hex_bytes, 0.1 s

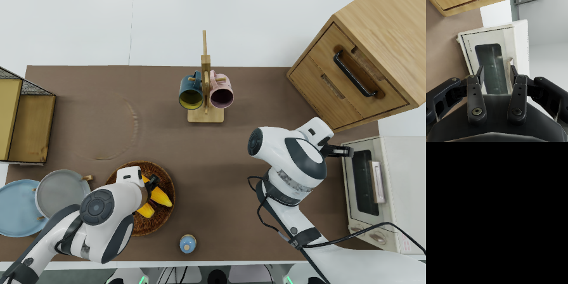R 416 560 58, 91 40 -4, 39 -90 -17, 44. L -237 731 -75, 0 100 0, 56 0 83, 48. Camera 758, 1 99 16, 100 -1 0

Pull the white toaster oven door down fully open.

7727FE86378180A7B47F27FC7FE7FC7F67FC801EAA
